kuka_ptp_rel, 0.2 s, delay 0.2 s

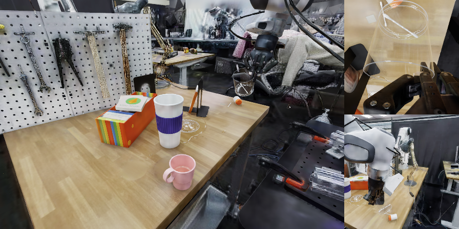R joints -24 4 -4 -145 25 139 -149, 395 -163 155, 2 28 -96, -99 -14 -6, 10. Camera 111 532 346, 67 -58 -46, -67 -75 -2

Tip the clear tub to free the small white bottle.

PTP_REL {A1 -2.87, A2 4.63, A3 0.22, A4 2.25, A5 4.15, A6 -4.85, A7 -4.09}
GRIP(0.0)
